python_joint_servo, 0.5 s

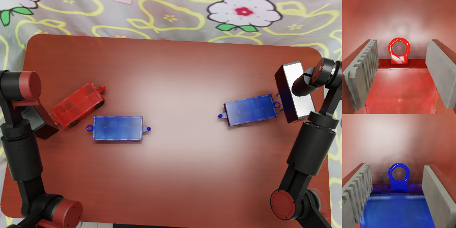R joints 141 -108 -65 -72 -43 109 58, 463 -334 66, 3 -17 -98, -98 -18 0, 37. L joints -118 -110 92 -94 25 125 -124, 417 363 64, -5 7 -100, 80 60 0, 36. Camera 294 2 805, 18 0 -98, -1 -100 0
right.servo_j([2.462, -1.884, -1.139, -1.253, -0.746, 1.909, 1.021])
right.gripper.move(0.037)
left.servo_j([-2.055, -1.915, 1.597, -1.637, 0.433, 2.178, -2.170])
left.gripper.move(0.036)

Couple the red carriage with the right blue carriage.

right.servo_j([2.454, -1.884, -1.135, -1.245, -0.743, 1.894, 1.030])
right.gripper.move(0.036)
left.servo_j([-2.043, -1.914, 1.598, -1.632, 0.432, 2.160, -2.171])
